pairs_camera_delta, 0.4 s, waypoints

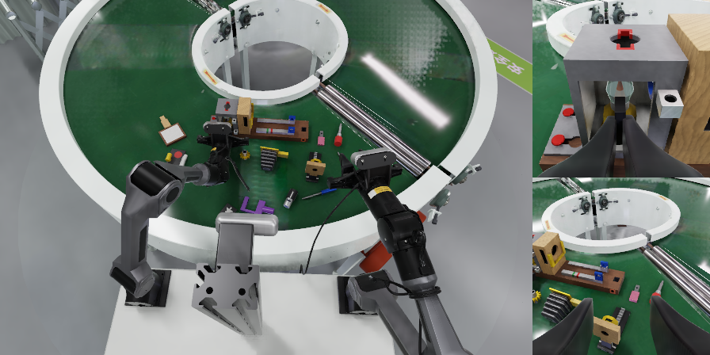R 200 -47 740, -19 -64 75, 98 -19 9, 42. L -132 -167 1053, 5 -73 69, 100 5 -2, 7. Camera 921, 1 -47 -88

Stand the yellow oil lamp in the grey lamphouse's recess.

R: position x=+0 y=+0 z=+0 rotation rx=+0.0 ry=+0.1 rz=+0.0 grip=+1 | L: position x=+1 y=+3 z=+4 rotation rx=-0.8 ry=+0.0 rz=+0.5 grip=-7
